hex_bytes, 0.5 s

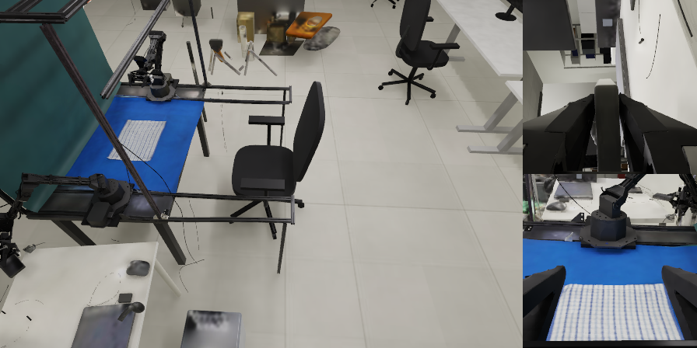R -771 1036 1533, -8 0 -100, -100 -6 8, 66. L -1164 1274 484, 46 5 -89, -1 100 5, 14. Camera 1326, 0 78 62, 100 0 0

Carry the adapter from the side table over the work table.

80080080080080080000060C60C7E182882B816FFF
